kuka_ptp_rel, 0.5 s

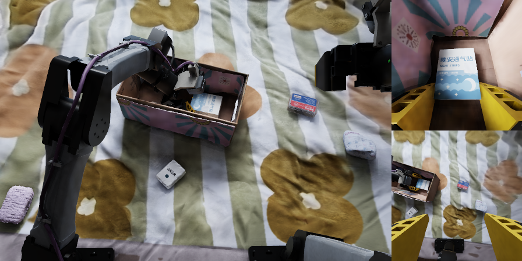R joints -12 78 98 -82 -5 -12, 281 -294 345, 48 -1 -88, 2 -100 2, 93. L joints -20 141 109 -50 50 82, 418 -36 49, -18 -75 -64, -97 25 -3, 65. Camera -6 -9 704, 45 -4 -89, -1 -100 3

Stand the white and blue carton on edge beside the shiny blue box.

L: PTP_REL {A1 -1.01, A2 -6.41, A3 10.16, A4 -18.95, A5 -18.07, A6 -0.37}
L: GRIP(62.3)
